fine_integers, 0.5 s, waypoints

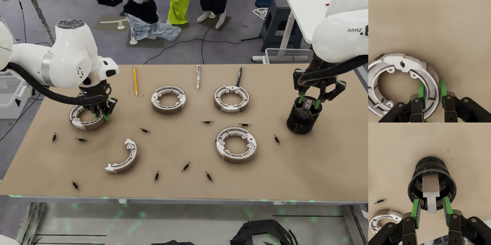R 463 -360 122, -4 2 -100, -48 -88 0, 35. L 503 297 18, -1 2 -100, -22 -97 -2, 21. Camera -124 -6 705, 66 2 -75, 1 -100 -2
46294,-35955,12201,-30344,7758,724,3539,50301,29732,1803,-31034,3520,141,2125

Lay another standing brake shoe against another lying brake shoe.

46310,-35916,12108,-30303,7748,736,3542,50528,29885,1650,-31039,3547,154,44
